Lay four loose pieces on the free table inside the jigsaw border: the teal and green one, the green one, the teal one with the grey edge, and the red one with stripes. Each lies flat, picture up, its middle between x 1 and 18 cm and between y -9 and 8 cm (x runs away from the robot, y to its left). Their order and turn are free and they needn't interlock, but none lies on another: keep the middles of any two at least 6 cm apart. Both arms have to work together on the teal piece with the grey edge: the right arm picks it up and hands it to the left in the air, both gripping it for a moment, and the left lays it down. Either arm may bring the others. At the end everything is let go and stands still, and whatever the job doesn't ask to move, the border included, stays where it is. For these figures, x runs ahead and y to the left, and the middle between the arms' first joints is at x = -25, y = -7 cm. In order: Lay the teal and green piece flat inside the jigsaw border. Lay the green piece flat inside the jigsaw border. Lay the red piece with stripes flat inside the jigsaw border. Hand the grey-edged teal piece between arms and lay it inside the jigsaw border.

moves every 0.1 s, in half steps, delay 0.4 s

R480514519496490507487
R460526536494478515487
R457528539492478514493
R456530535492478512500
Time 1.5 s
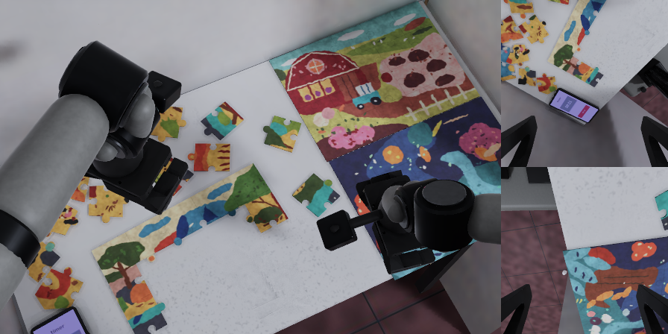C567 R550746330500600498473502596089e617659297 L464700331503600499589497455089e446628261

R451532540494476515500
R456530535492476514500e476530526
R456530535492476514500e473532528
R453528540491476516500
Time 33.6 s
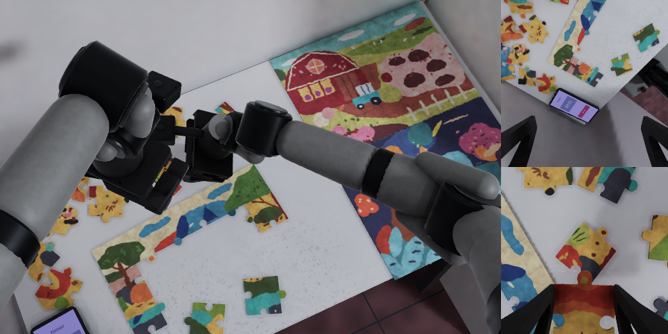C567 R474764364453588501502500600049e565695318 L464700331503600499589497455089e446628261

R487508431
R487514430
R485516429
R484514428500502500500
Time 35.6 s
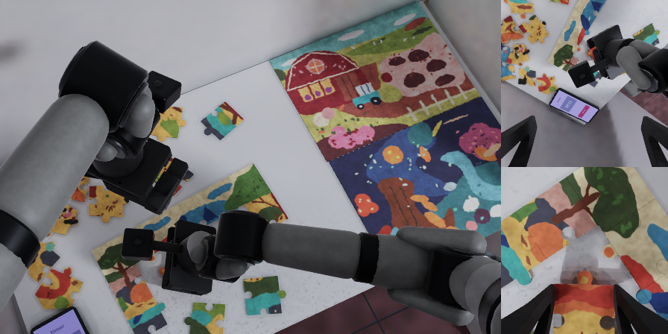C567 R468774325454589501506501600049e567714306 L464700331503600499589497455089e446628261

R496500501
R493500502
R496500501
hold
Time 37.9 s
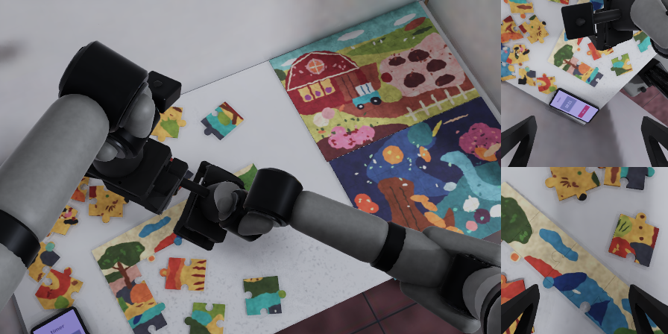C567 R475762352446580525537496593076e572718304 L464700331503600499589497455089e446628261

R535504573503524509500
R519502543503514505500
R515506540500514506500
R519500558502520509500
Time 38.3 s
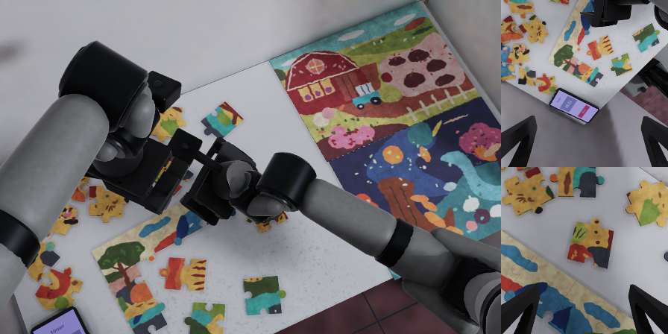C567 R480762363445577533548497588076e573720303 L464700331503600499589497455089e446628261

R530502574503524509500
R516502544502514507500
R512506537503512505500
R514508544502514507500
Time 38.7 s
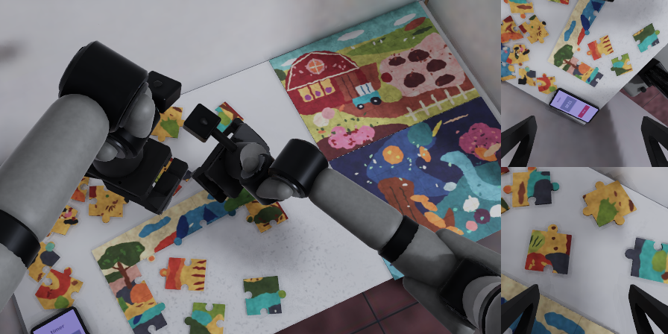C567 R484763374446573541559498581076e572721302 L464700331503600499589497455089e446628261

R519510547502516507500
R516508538503512505500e481510492
R509506526501510504500e481510492
R505506518499508504500
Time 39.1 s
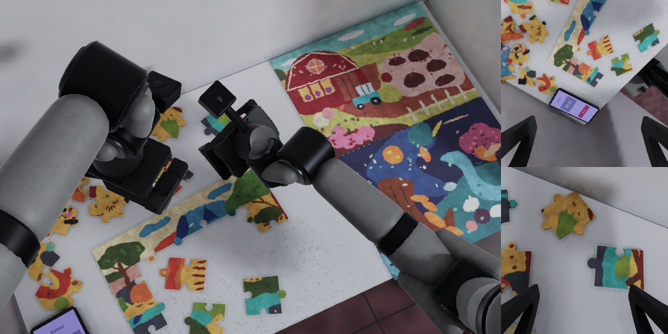C567 R487764384447570549567499574076e570722302 L464700331503600499589497455089e446628261

R501502511
R502504507
R504508507
R505510506
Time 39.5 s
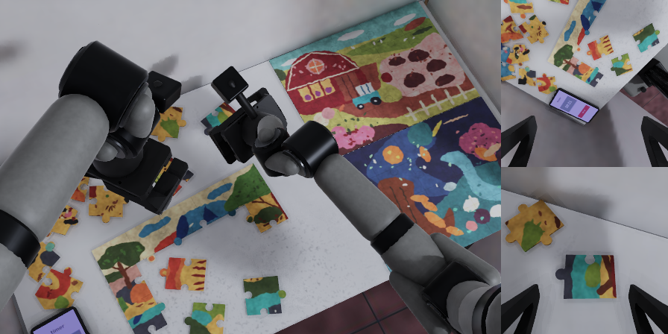C567 R489766390450568553573500569076e567723301 L464700331503600499589497455089e446628261

R503510503
R501508502
R501510502
R501510502
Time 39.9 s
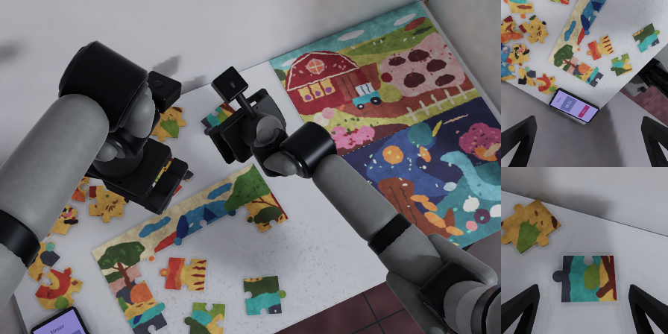C567 R490768390450568554573500568076e566723301 L464700331503600499589497455089e446628261

R500504500
hold
hold
hold
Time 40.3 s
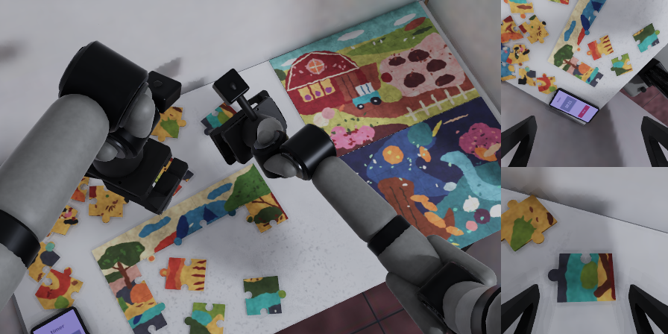C567 R490769391451568554574499568076e566723301 L464700331503600499589497455089e446628261

hold
R499508504499498502500
R500514508
R502512509500498500500
R500504506
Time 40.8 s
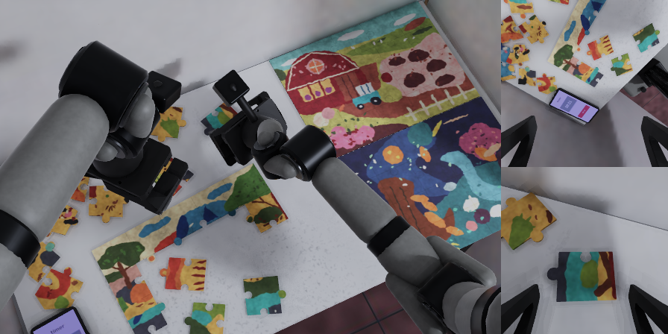C567 R490770391451568554574500568076e566723301 L464700331503600499589497455089e446628261

R498500506
R501504504
R501504502
R499504502
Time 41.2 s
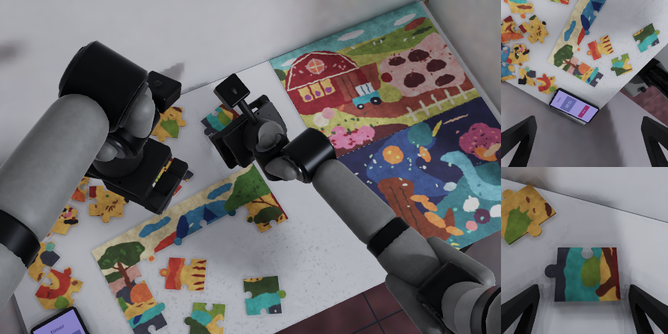C567 R490773391449568553573501569076e566723301 L464700331503600499589497455089e446628261

R499504502
R499504502
R499504502
R499504502
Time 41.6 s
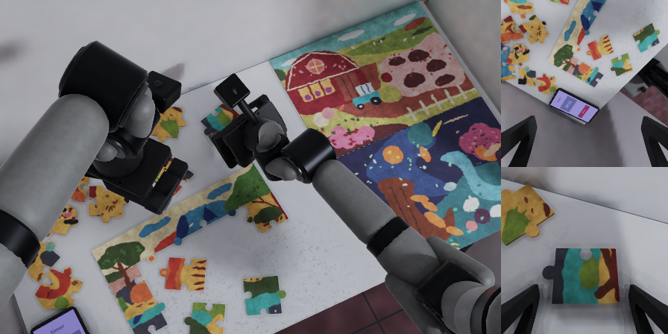C567 R490774391449568553573501569076e565723301 L464700331503600499589497455089e446628261

hold
hold
hold
hold
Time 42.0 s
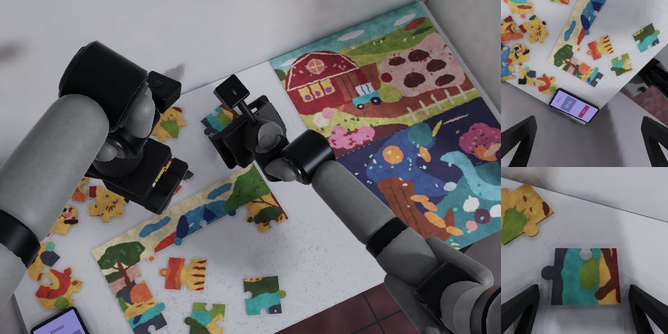C567 R490774391449567553573500569076e565723301 L464700331503600499589497455089e446628261

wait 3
R502502501
R502504501
R502506501
R502508501
R502506499500500500495
R503506497498500499495
R501506496498500499492
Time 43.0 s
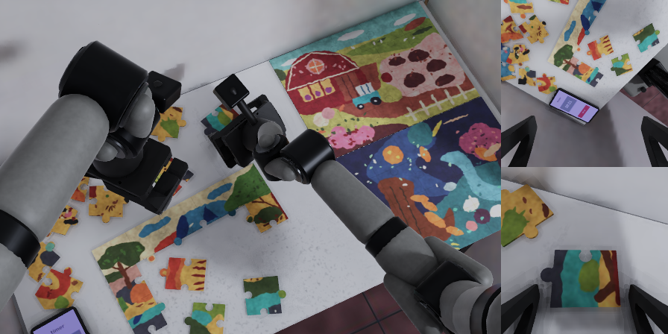C567 R489774392449567554573500569076e565723301 L464700331503600499589497455089e446628261

R501506496498500499492
R501506496498500499492
R501504496500500500492
R501504496500500500492
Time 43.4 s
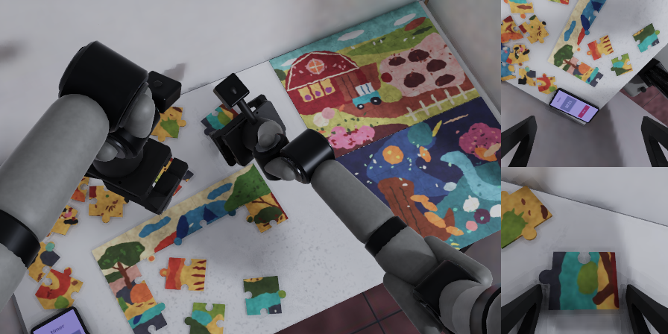C567 R489774392449567554573500569068e565723301 L464700331503600499589497455089e446628261

R499504496498500499492
R499502498500500500495
R501502498500500500495
R501502498500500500495
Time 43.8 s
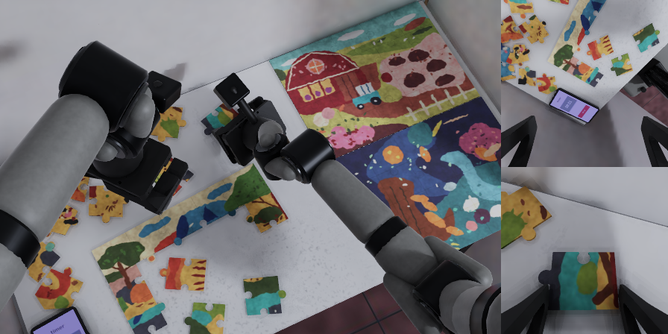C567 R489774392449567554573500569056e565723301 L464700331503600499589497455089e446628261

R499492498500500500506
R499482498
R501464498
R501444504
R498454508
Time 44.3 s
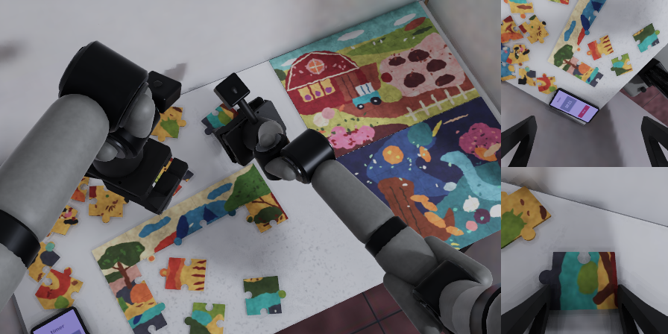C567 R489774392449567554573500569056e565723301 L464700331503600499589497455089e446628261

R499474510
R502486509
R502488507
R502490507
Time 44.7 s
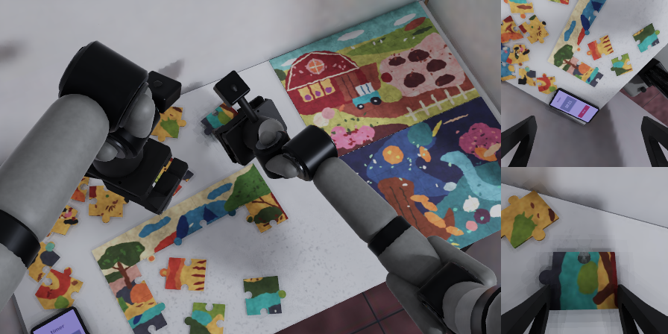C567 R489769391448567553572501569056e566723301 L464700331503600499589497455089e446628261

R500490506
R498490506
R499494504
hold
hold
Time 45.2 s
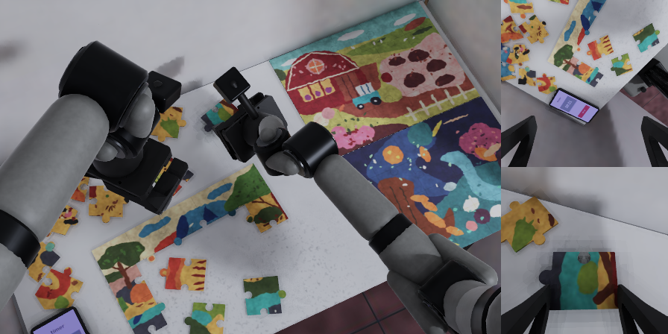C567 R490768391449567553573501569056e566723301 L464700331503600499589497455089e446628261

hold
R504488472500488500500
R511478443500476500500
R516486438498474499500
R522504433497474497500
R521502427497472497500
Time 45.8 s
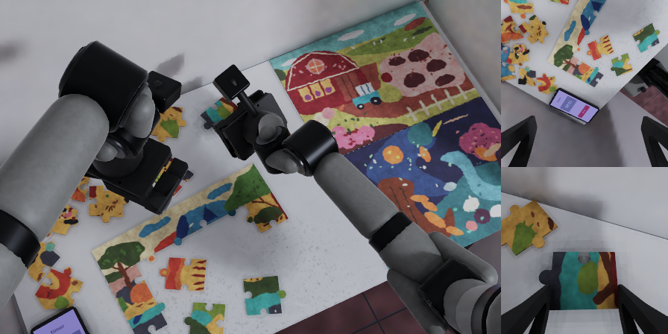C567 R490766390447567553571500571056e569722301 L464700331503600499589497455089e446628261

R516498432498474499500
R519502435499476498500
R518504426498472499500
R514502431496474499500
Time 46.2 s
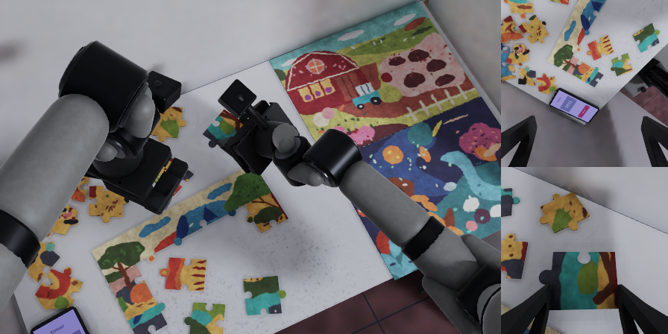C567 R492761377438566542556500583056e581721299 L464700331503600499589497455089e446628261

R517504434498474499500
R514502431500472500500
R515506434498476499500
R512506460498486499500
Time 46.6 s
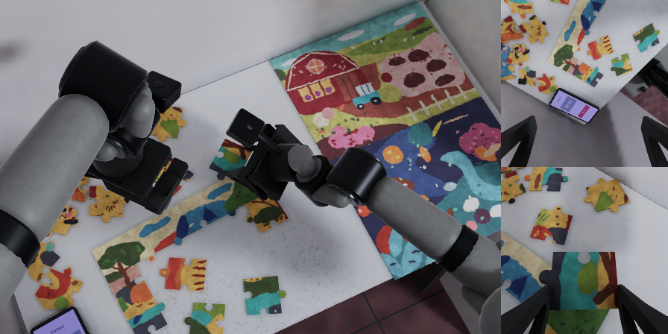C567 R495760365432567530540500592056e593718297 L464700331503600499589497455089e446628261

R507504469500488500500
R504502464500486500500
R504502464498486499500
R508504473500488500500
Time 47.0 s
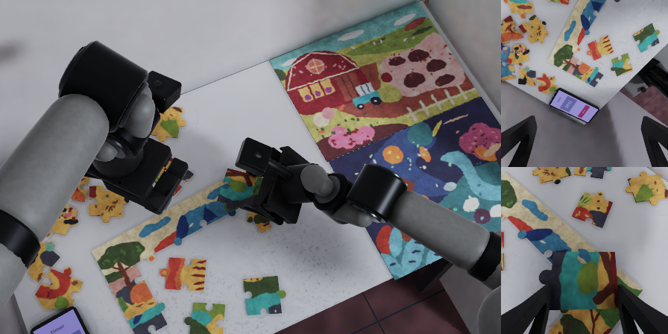C567 R498760354429567519526500596056e601714295 L464700331503600499589497455089e446628261

R504502478500490500500
R504504480500492500500
R501504482500494500500
R503504484500494500500
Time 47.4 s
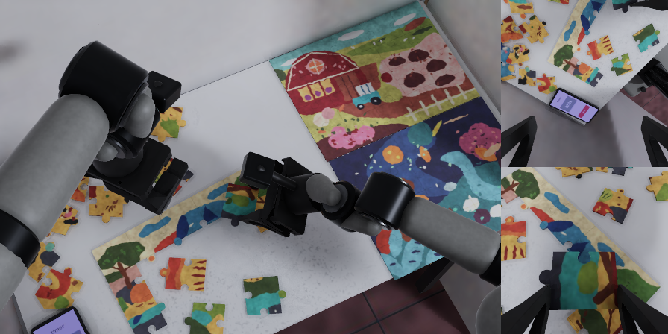C567 R499759348427567513518500598056e604712294 L464700331503600499589497455089e446628261

R503504484500494500500
R502504486500494500500
R500504485500492500500e509484505
R501504490e507486504
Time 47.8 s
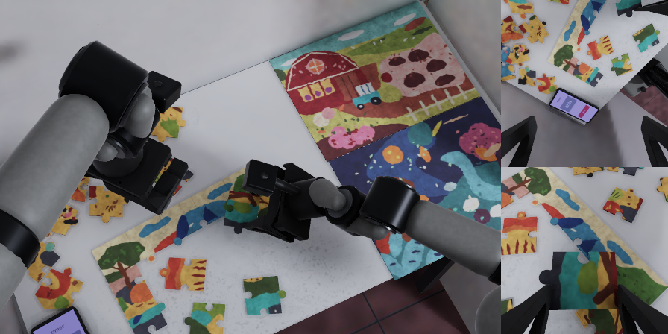C567 R499759345427567510515501599056e606710294 L464700331503600499589497455089e446628261

R502500501
R503500505
hold
hold
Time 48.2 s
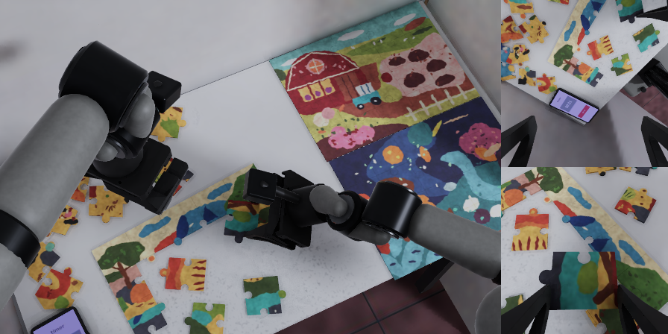C567 R499759342426567507510501599056e607709294 L464700331503600499589497455089e446628261

hold
hold
hold
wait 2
L501502502e500500500
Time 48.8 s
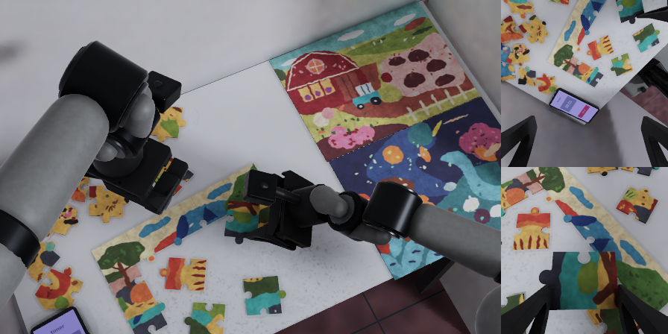C567 R499759342426567507511501599056e608709294 L464700331503600499589497455089e446628261

L502508507501500496500e499502502
L508516517504502493500e500506506
L507526525507502492500e499510510
L507536533507500490500e500514515
L510544538506502485500e501516519
L515548542509504482500e501520519
L516550546511504483500e498522520
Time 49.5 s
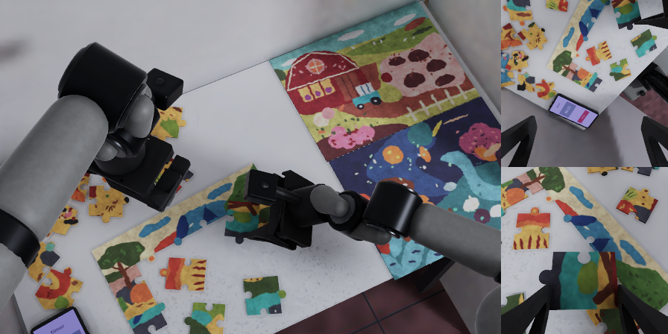C567 R499759342426567507510501599056e608709294 L465702334507600503588495454089e446629262

L515554548512504481500e500524523
L514556550514508481500e501526523
L514558550514510481500e501528523
L515558548516512480500e501530525
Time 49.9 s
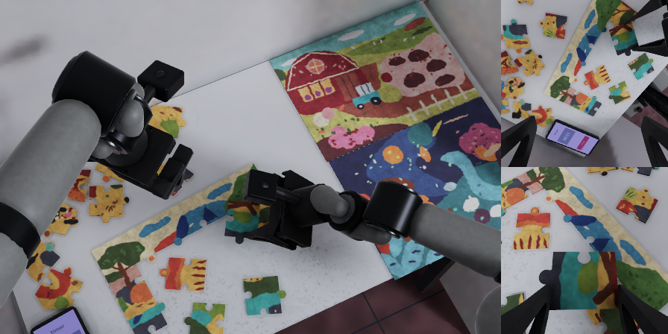C567 R499759342426567507510501599056e608709294 L468711343519598510587488452089e446632265

L516558544516514480500e501532525
L513558539516514482500e503534526
L516556536518518482500e503536526
L519554528517522484500e503536524
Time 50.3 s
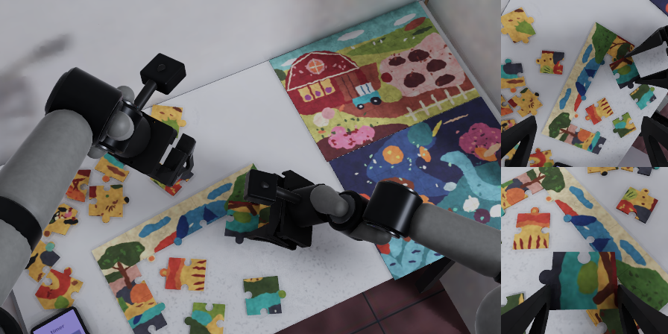C567 R499759342426567507510501599056e608709294 L471721354534592520581482444089e446637269

L519554520515524484500e505538524
L521550514517526484500e506538523
L522548504517528486500e506538521
L524546495514530487500e507536519
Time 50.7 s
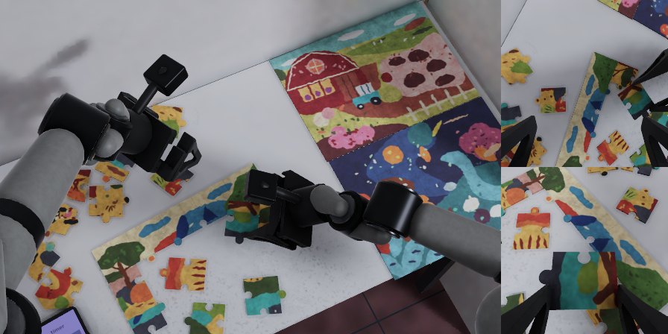C567 R499759342426567507510501599056e608709294 L474732362548583527571480433089e447644274

L524542488515532490500e507536519
L527540481515534490500e508536517
L525538472514534489500e506536514
L524534467511534491500e507534512
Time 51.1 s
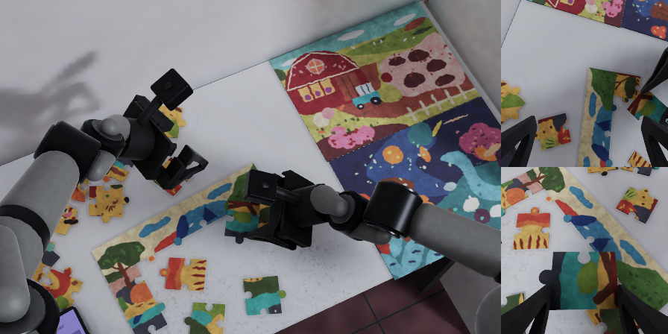C567 R499759342426567507510501599056e608709294 L478740364562574526555483418089e448651278

L523532463510534493500e509532513
L522530461510534493500e509530511
L521528458508534494500e507530510
L517526457507532496500e506526508
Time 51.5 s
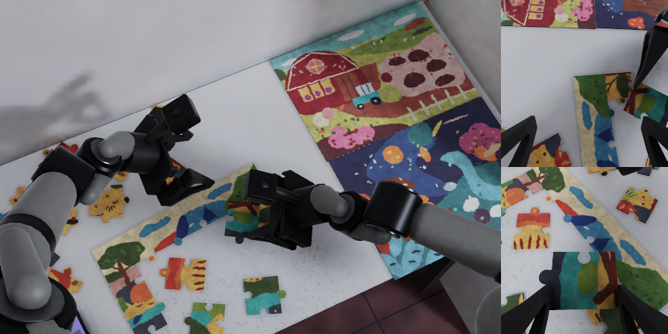C567 R499759342426567507510501599056e608709294 L482747359573566518533490406089e449658280

L514522458507528496500e507522506
L514520460505526497500e507520506
L510516465503522497500e507518506
L508512471503518497500e505514504
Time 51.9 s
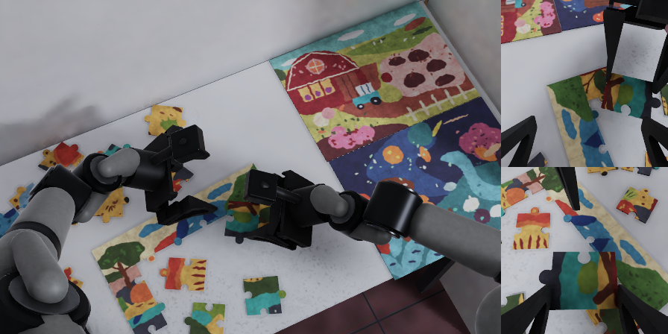C567 R499759342426567507510501599056e608709294 L486751352579561506510497401089e451663282

L506512479502512499500e503512503
L506508487501508498500e503508503
L502506492e502504501
L501504496
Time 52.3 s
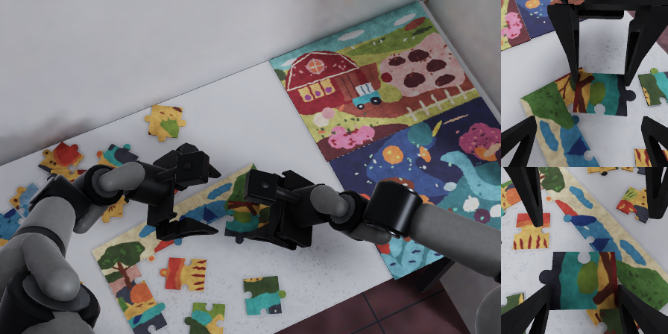C567 R499759342426567507510501599056e608709294 L487754345580559496494501400089e452666283

L501502496
hold
hold
L511510497500502500495
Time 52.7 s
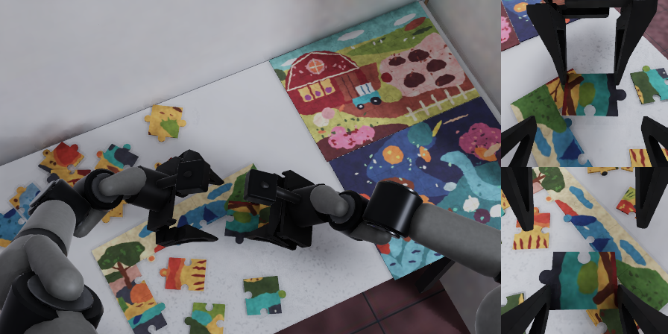C567 R499759342426567507510501599056e608709294 L488754343581559493491501400089e452668284

L520518497499502498495
L524520497499502498492
L520518497499502498492
L513512500501500498493
L508508500
L511508499
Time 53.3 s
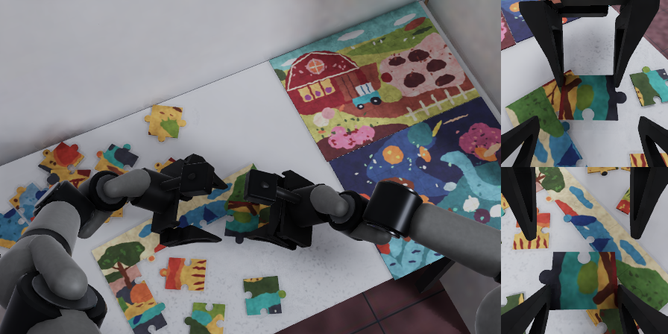C567 R499759342426567507510501599056e608709294 L490757343581558492490500401081e453669284

L513510500
L515514498
L511512497
L502506499500500500495
